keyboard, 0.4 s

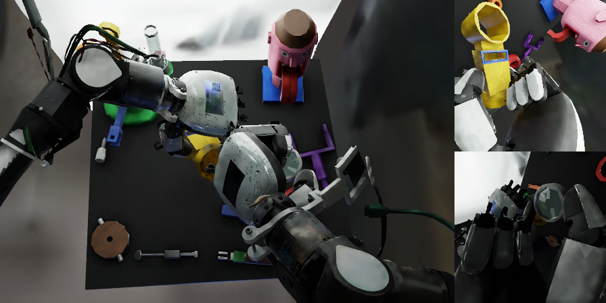R 79 591 222, 20 95 24, 78 -1 -62, 47, tips 41 102 63, 44 29 70, 24 70 -1, 38 69 -17, 50 68 -32. L -35 700 294, 2 93 -37, 96 8 25, 40, tips 22 -100 77, 22 -32 79, 20 -72 15, 37 -71 4, 53 -69 -8. Camera 854, 0 93 37, 100 0 0

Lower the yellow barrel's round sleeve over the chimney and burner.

R> x47 L> a12 r2 s31 k13 q3 l8 x40
